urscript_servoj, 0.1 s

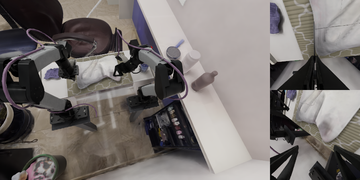R joints 7 68 38 -52 -37 -16, 181 -106 120, 5 61 -79, 46 -72 -53, 89. L joints -13 84 50 -57 0 -9, 217 180 83, -3 1 -100, -7 -100 -1, 6. Camera -209 -23 780, 35 -21 -91, -25 -96 13
servoj([0.1194, 1.1837, 0.6634, -0.8993, -0.6400, -0.2845]) # right
rq_move(1) # right
servoj([-0.2261, 1.4714, 0.8669, -0.9953, -0.0018, -0.1592]) # left
rq_move(239) # left

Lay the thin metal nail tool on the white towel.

servoj([-0.0512, 1.0380, 0.5777, -0.9607, -0.7607, -0.4339]) # right
rq_move(0) # right
servoj([-0.3656, 1.5367, 0.9628, -1.0071, -0.0001, -0.4521]) # left
rq_move(255) # left
